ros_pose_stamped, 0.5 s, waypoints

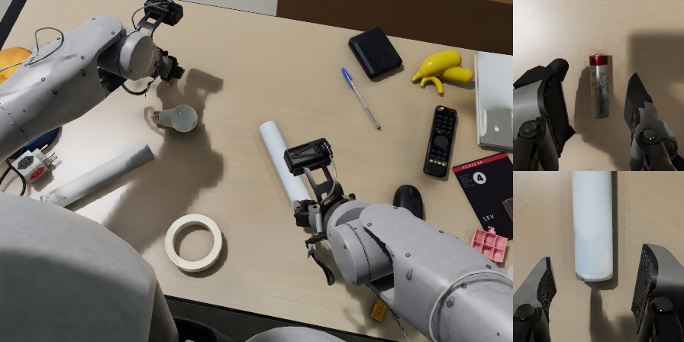R 325 -278 85, 50 28 -82, 50 -87 1, 55. L 586 48 33, 50 -12 -86, -23 -97 0, 36. Camera 36 -204 846, 40 4 -92, 16 -99 3
right_pose: {position: {x: 0.3250, y: -0.2780, z: 0.0852}, orientation: {x: -0.921, y: -0.248, z: -0.291, w: 0.074}}
right_gripper: {position: 0.0553}
left_pose: {position: {x: 0.5860, y: 0.0484, z: 0.0327}, orientation: {x: 0.958, y: -0.113, z: 0.262, w: 0.032}}
left_gripper: {position: 0.0360}

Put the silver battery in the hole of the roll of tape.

right_pose: {position: {x: 0.3251, y: -0.2780, z: 0.0852}, orientation: {x: -0.921, y: -0.248, z: -0.292, w: 0.074}}
right_gripper: {position: 0.0560}
left_pose: {position: {x: 0.5843, y: 0.0483, z: 0.0189}, orientation: {x: 0.958, y: -0.113, z: 0.260, w: 0.032}}
left_gripper: {position: 0.0352}
